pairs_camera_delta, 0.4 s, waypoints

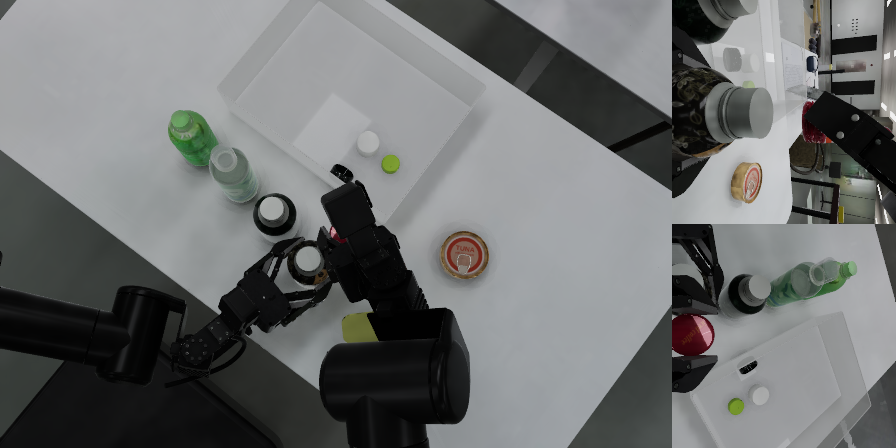R 9 9 852, -29 -39 87, 88 -46 9, 37. L -33 56 953, 74 -56 36, 64 76 -14, 65. Camera 1027, 0 -18 -98

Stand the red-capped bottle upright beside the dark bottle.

R: position x=+7 y=-27 z=+10 rotation rx=-0.6 ry=+2.8 rz=+16.9 grip=-37 | L: position x=-1 y=+3 z=+19 rotation rx=-0.2 ry=-0.6 rz=-3.4 grip=-41
